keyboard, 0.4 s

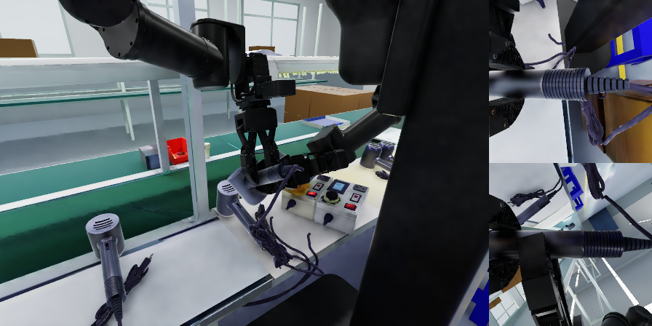R 25 276 529, -86 -6 -51, -23 -85 48, 33. L 42 255 502, 12 95 -28, -89 -2 -45, 33. Camera 459, 0 40 92, 100 0 0

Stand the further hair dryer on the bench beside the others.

R> a1 r1 w1 z25 L> d1 s1 x33
